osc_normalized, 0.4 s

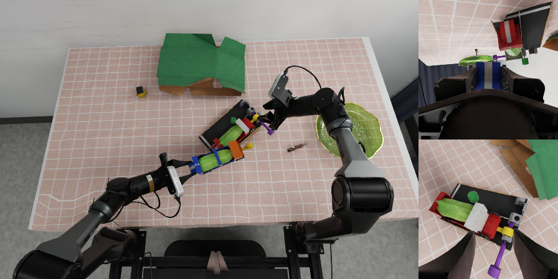R 381 -182 167, 28 57 -77, 88 -47 -3, 44. L 206 69 135, 36 -82 -45, 93 34 13, 32. Camera -6 1 915, 37 0 -93, -4 -100 -2

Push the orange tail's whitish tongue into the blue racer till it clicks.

[-0.001, -0.003, 0.000, 0.004, 0.004, -0.002, 0.14, 0.270, 0.153, -0.022, -0.060, -0.008, 0.230, 1.00]
